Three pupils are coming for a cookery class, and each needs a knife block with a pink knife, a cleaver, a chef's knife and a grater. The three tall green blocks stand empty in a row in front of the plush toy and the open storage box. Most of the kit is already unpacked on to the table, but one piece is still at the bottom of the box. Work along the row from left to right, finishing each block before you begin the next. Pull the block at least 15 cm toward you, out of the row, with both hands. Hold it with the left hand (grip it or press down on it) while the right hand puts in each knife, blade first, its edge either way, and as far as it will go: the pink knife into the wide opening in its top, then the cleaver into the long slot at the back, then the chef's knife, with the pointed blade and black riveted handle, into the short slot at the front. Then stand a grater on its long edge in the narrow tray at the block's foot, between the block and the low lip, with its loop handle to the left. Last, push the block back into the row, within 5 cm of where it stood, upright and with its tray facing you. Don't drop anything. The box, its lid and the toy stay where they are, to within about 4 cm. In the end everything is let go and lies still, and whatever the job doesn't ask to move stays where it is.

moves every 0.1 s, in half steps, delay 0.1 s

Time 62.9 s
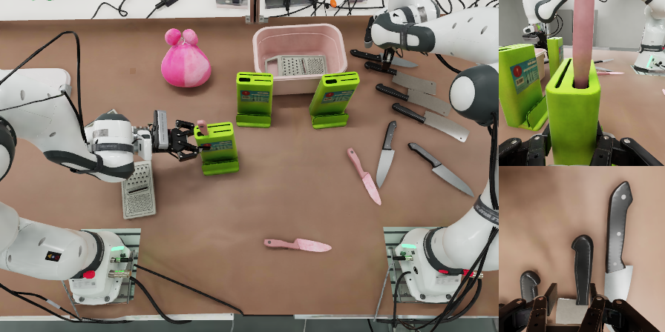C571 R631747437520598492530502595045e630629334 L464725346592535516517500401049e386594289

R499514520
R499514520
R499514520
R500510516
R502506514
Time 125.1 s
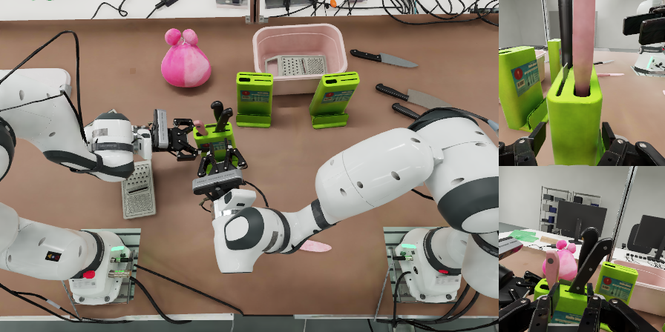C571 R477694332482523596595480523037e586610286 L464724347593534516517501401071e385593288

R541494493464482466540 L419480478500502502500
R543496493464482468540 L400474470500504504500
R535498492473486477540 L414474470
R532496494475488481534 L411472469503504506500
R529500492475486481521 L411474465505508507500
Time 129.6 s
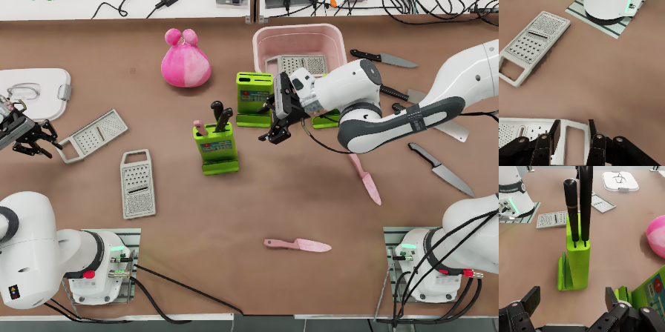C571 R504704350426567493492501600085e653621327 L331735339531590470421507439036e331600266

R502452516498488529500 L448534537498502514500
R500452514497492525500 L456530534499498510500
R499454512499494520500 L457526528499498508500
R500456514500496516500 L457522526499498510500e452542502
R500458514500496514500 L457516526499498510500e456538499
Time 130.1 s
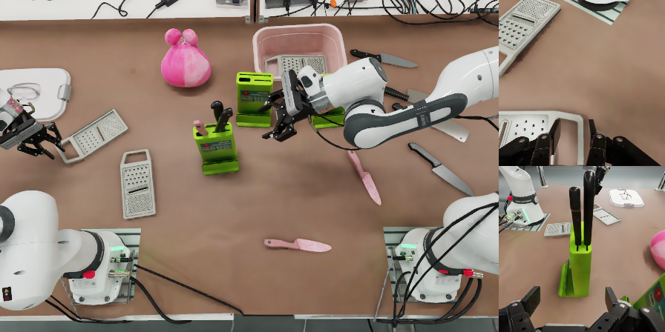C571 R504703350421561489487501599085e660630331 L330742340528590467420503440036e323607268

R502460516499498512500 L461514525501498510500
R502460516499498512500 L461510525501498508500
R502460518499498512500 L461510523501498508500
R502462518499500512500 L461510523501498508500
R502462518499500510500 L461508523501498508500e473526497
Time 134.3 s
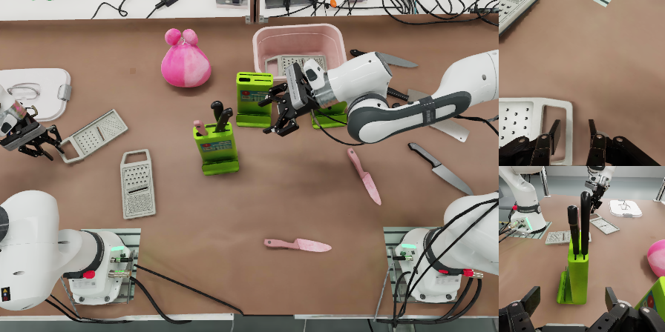C571 R504698352418556488486501599085e665636333 L324748342523592467420499440036e315614267

L508534515
L508532515
L508532515
L506532515
L506530515
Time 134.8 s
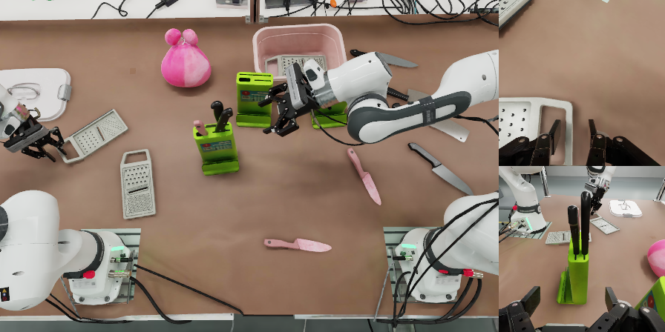C571 R504698352418556488486501599085e665636333 L325751341524592467420499440036e313616268

L504526516
L504520516
L504516516
L502516516
L502516516
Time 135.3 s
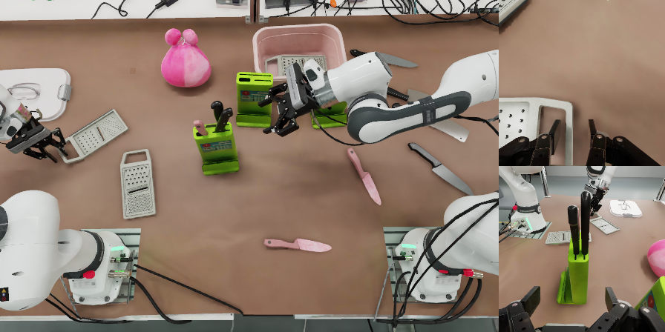C571 R504698352418556488486501599085e665636333 L325753341524592468420500440036e312617269

L502514516
L500510514
L499504510
L497500506
L496498500
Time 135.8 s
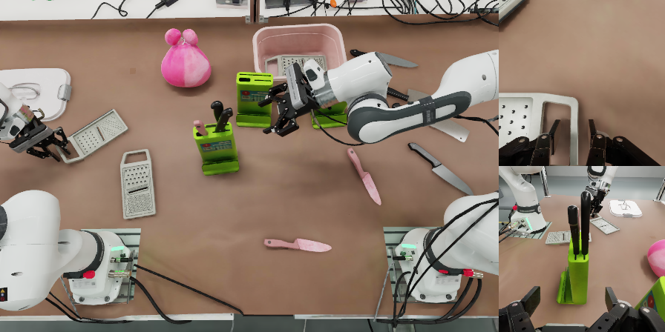C571 R504698352418556488486501599085e665636333 L326755344526592469421501439036e311619270

L496496497
L498496496
L499496494
L499496494
L499496494
L499496494
L500496496
L500496496
L500496498
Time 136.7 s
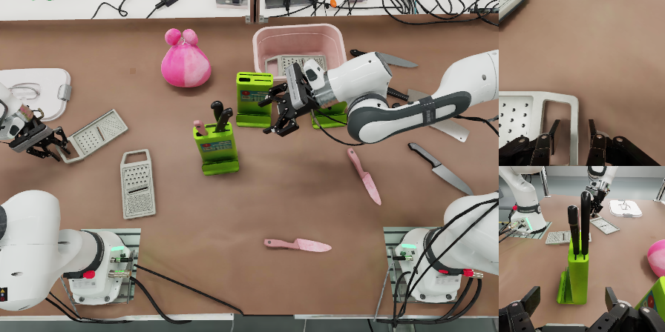C571 R504698352418556488486501599085e665636333 L326755344526591468421501439036e311620270

L500496498
L498496498
L498496498
L498498498
L498498498
L498498496
L498498496498500502463
L498498496498500502463
L498498498498500502463
L498498498500500502478
L498498498500500502489
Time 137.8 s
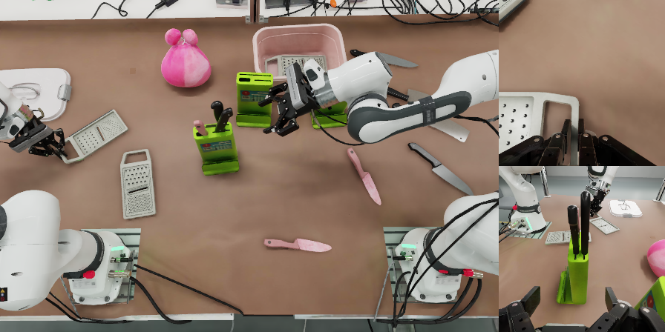C571 R504698352418556488486501599085e665636333 L326754343525591468421501439010e311619270

L500500498500500502489
L500500500500500502489
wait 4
L504494500
L504486500
L506462499500500502490
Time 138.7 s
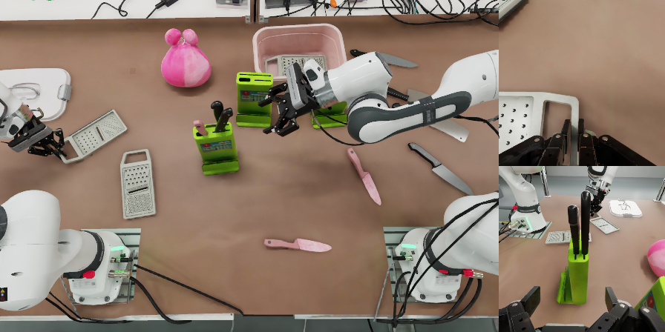C571 R504698352418556488486501599085e665636333 L325754343524592468421500439010e312618269

L510440499503500506490
L524414501504498514490
L538396499505494522490
L557388507504492534490
L568388514505490544490
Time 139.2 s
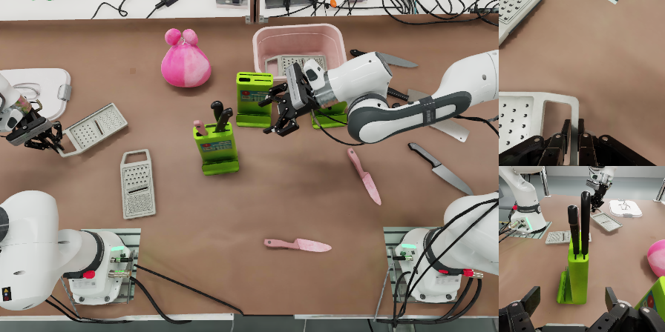C571 R504698352418556488486501599085e665636333 L332738347512595472422492438010e323607267

L578394527506488550490e648398506
L581398536506486552490e649412514
L584400542508486551490
L586398544512486547490
L591394531517488540490
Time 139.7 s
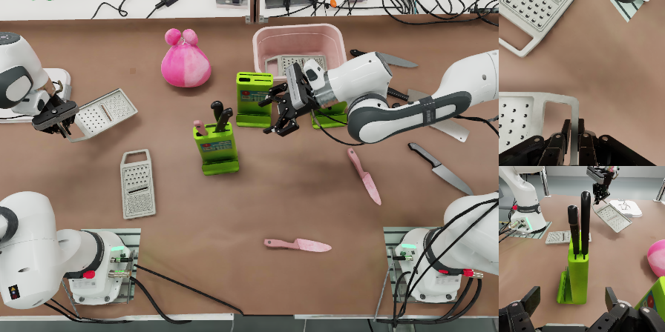C571 R504698352418556488486501599085e665636333 L347721353482596477432471433010e342594267

L595392520523490535490
L596392498533494526490
L594390480541500519490
L584400461543504507490
L574408450544506497490
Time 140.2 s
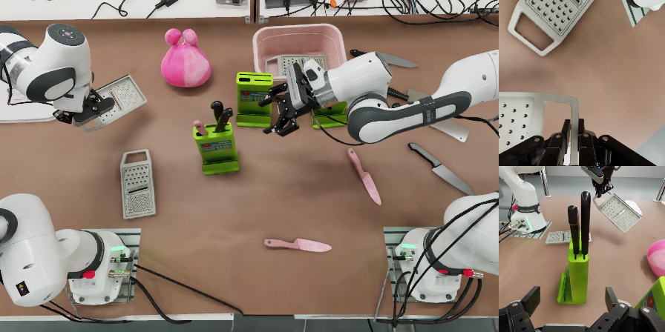C571 R504698352418556488486501599085e665636333 L367705353456589492442465426010e350591261

L564416444541508491490
L541434457533506486490
L538438453533508486490
L540440449533510488490
L547438440537512491490
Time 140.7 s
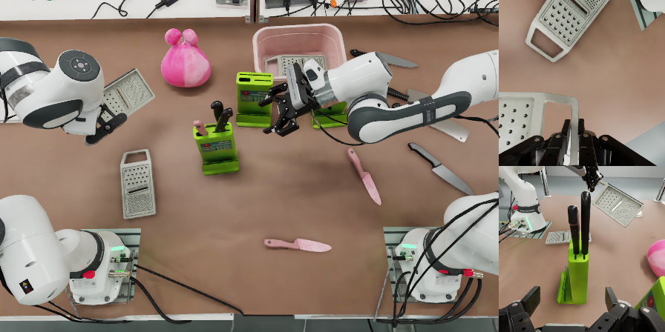C571 R504698352418556488486501599085e665636333 L378696343454588513438479424010e338597246

L552436433539514491490
L554438431541516491490
L550440433541516491490
L552444431541518489490
L555448427541518489490
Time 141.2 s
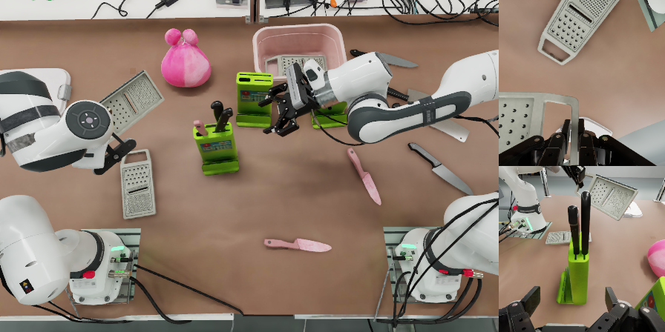C571 R504698352418556488486501599085e665636333 L387690332454582534432492427010e330604236

L555452427537518487490
L561456424535518488490
L563460424535520488490
L562462428533520488490
L566468429531520488490
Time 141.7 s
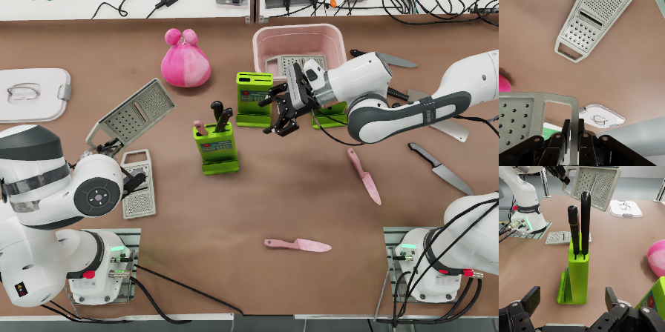C571 R504698352418556488486501599085e665636333 L399685319459569560423509437010e320613233

L570472431531520490490
L565474438527520491490e475512541
L571480443528520495490e501484542
L582488443526522497490
L582496447522520499490
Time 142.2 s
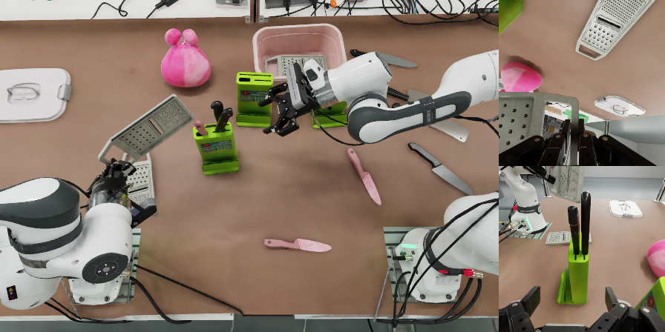C571 R504698352418556488486501599085e665636333 L411682310470554579415522452010e321611237

L590510459519520506490
L599522468517520508490
L602524475515520510490
L604526495511518511490
L604532509508518513490e667412513
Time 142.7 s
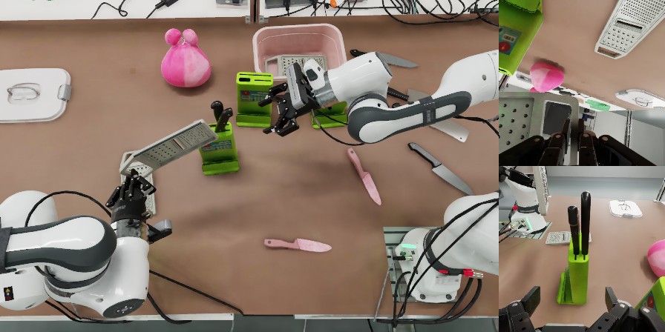C571 R504698352418556488486501599085e665636333 L423688307478541588408522467010e335601240

L603538521506516513490e674422521
L581526516503508508490
L571534523499506508490
L569536536497508508490
L570542548497510508490
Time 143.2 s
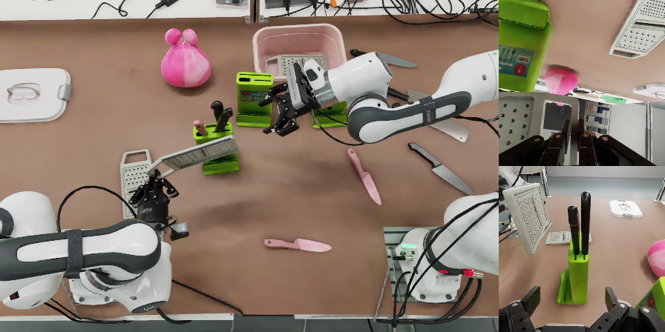C571 R504698352418556488486501599085e665636333 L435698312484536592403512479010e360590243

L558530541497506504490
L548538544495504505490
L545544551493504505490
L544550561493504507490
L537538552494500503490
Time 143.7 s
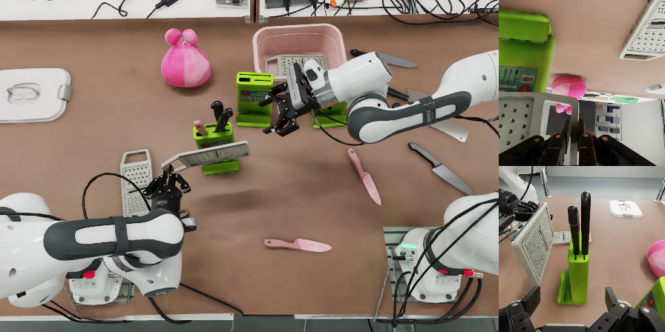C571 R504698352418556488486501599085e665636333 L439708319488537592401505485010e376587248

L531544553494500503490
L529546553494500501490
L525546553494500501490
L522538550
L522530544
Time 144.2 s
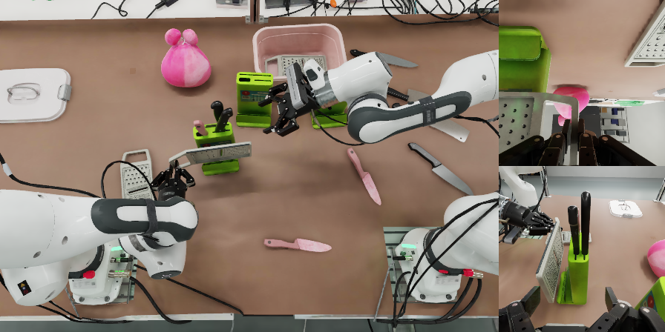C571 R504698352418556488486501599085e665636333 L438719326488540591401499487010e389588257

L523522537500498496490
L525514535
L524506533
L524500533501496496490
L522496533501496496490
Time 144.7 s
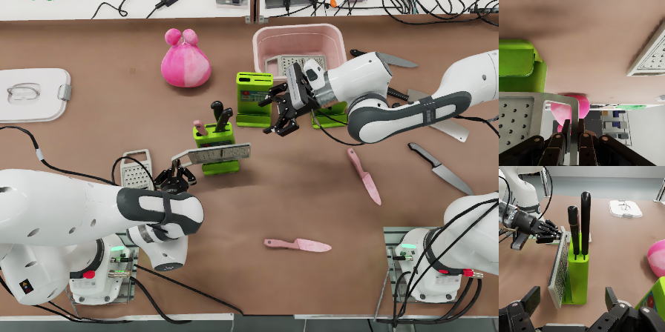C571 R504698352418556488486501599085e665636333 L438727329488541590401497488010e397590263

L524490531503496496490
L522490532503496494490
L522492532503496494490
L522492530505496493490
L522488530505496493490
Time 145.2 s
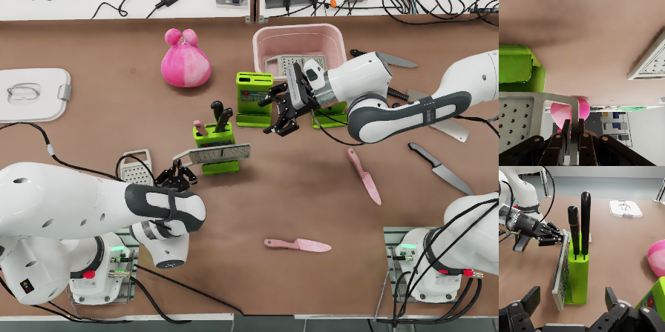C571 R504698352418556488486501599085e665636333 L438729330488542590401497488010e400591265

L524484527505496493490
L524478527505496493490
L524474529505496493490
L524472529505496495490
L522472528505496495490
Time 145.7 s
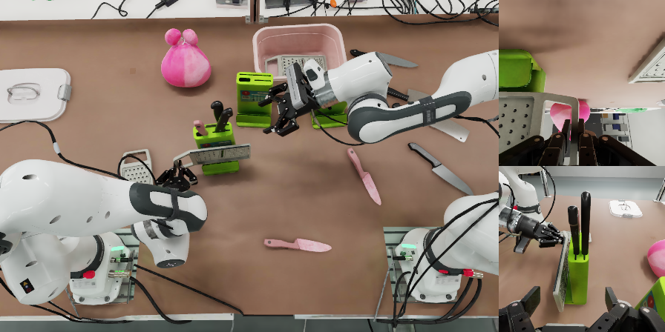C571 R504698352418556488486501599085e665636333 L439730331488542590401498487010e401591267

L519476524505496495490
L512482517
L505488507
L500494502
L498496498
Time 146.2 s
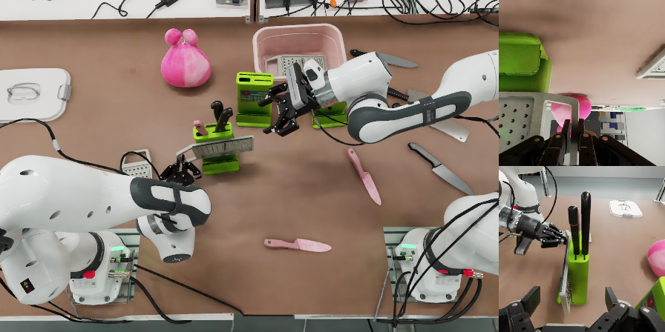C571 R504698352418556488486501599085e665636333 L441727333487541590401501486010e401591267

L498496498
L498496498
L498496498
L498496498
L498496498
L498496498
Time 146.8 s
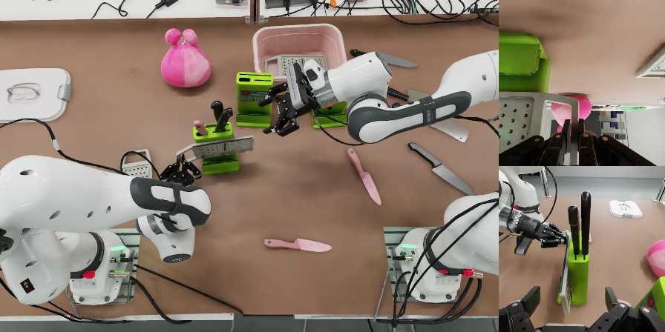C571 R504698352418556488486501599085e665636333 L441727333487540591401500486010e401591267

L498496498
L498496498
L498496498
L498496498
L498496498
L498496498
L498498498
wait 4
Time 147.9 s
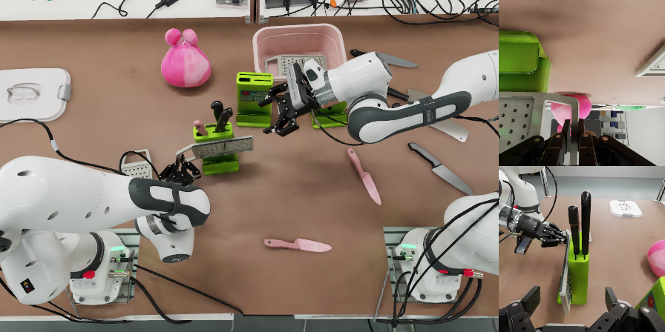C571 R504698352418556488486501599085e665636333 L441727333487540591401499486010e401591267

hold
L502506498
L504510500502502500490
L506514499
L506518499504504500490
L506524499
L504530500
L504534500
L504540500
L506544499
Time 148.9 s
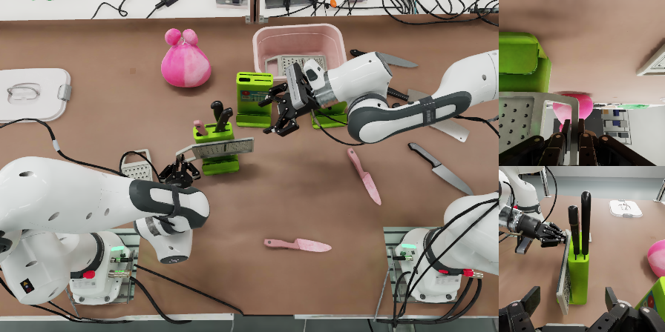C571 R504698352418556488486501599085e665636333 L441727333489539591401499488010e401591267

L506546501
L508548501
L510548503
L512546502
L515548504
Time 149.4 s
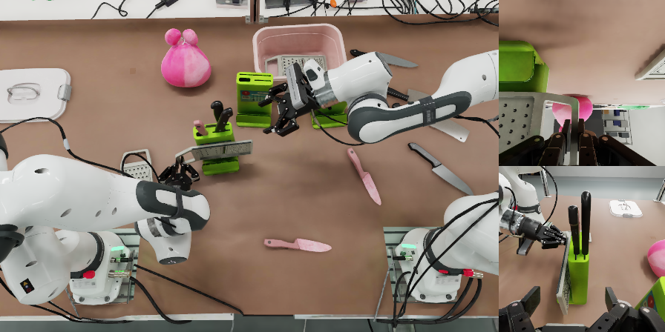C571 R504698352418556488486501599085e665636333 L440731333489539591401499489010e405593269

L515548504
L515548504
L513550504
L513550504
L511550505
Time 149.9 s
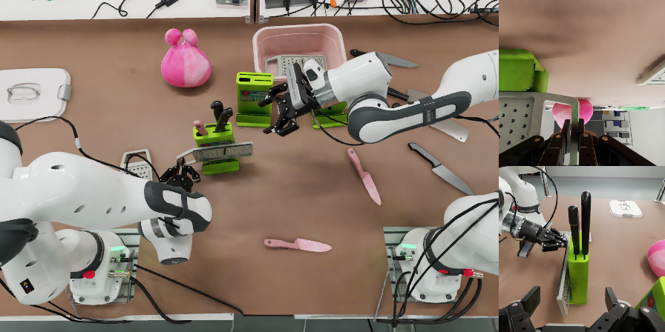C571 R504698352418556488486501599085e665636333 L440734333489539591401499489010e408594271

L511550507
L511552507
L511550507
L511550507
L511552505
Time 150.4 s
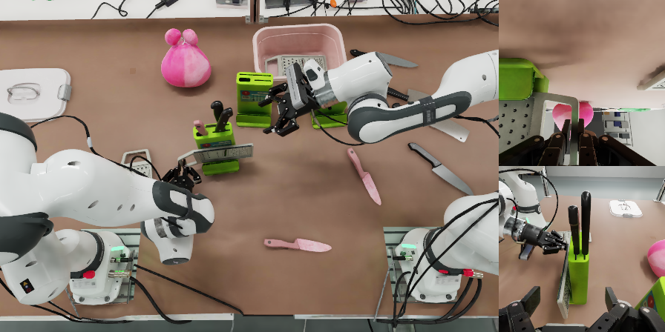C571 R504698352418556488486501599085e665636333 L440737333489539591401499489010e411597274

L509550505
L509552505
L509552505
L509552507
L509546507
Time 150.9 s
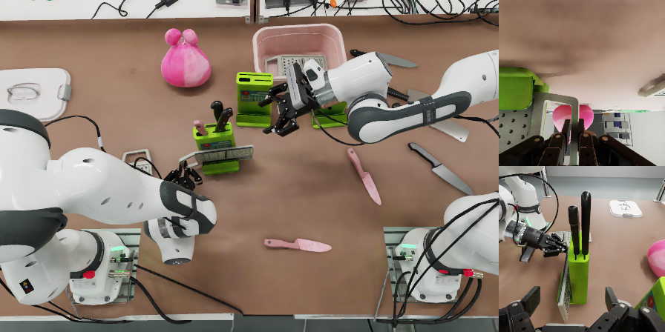C571 R504698352418556488486501599085e665636333 L441740333489539591401499489010e414599275

L507540505
L507536505
L507532505
L507532505
L507532505
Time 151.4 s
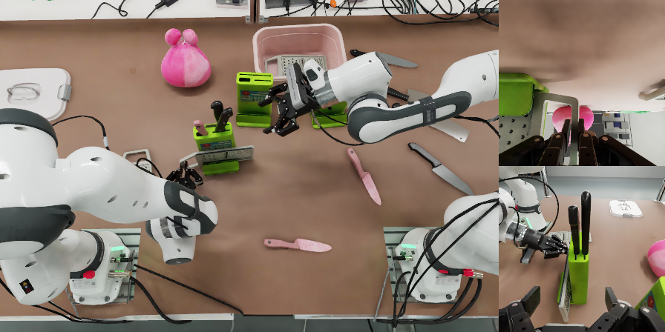C571 R504698352418556488486501599085e665636333 L441741333490539592401500489010e417601277

L502532504
L498532498
L494528497
L493518495
L500500500500500500490
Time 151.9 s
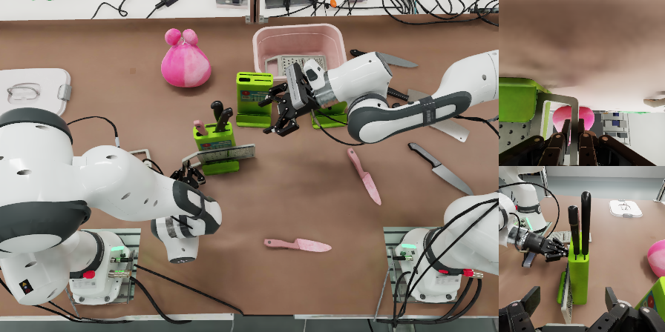C571 R504698352418556488486501599085e665636333 L442743334489536592401501488010e420603278

L500500500500500500490
hold
hold
hold
L496500499
